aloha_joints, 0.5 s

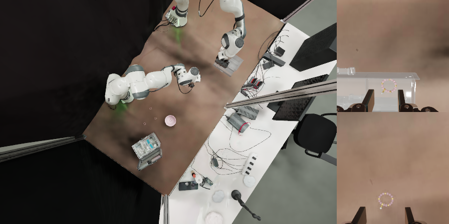R joints 28 38 20 -99 -18 134 -24, 475 -56 64, 1 -1 -100, 98 -19 1, 51. L joints -2 33 -24 -98 17 128 59, 628 286 122, 0 0 -100, -100 1 0, 33. Camera 500 -452 1294, -2 3 -100, 82 57 0
[-0.030, 0.581, -0.412, -1.704, 0.298, 2.238, 1.022, 0.38, 0.480, 0.667, 0.343, -1.721, -0.314, 2.333, -0.418, 0.58]

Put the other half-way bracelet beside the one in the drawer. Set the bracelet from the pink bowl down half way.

[-0.025, 0.563, -0.420, -1.693, 0.286, 2.207, 1.030, 0.38, 0.478, 0.671, 0.346, -1.722, -0.308, 2.336, -0.424, 0.57]
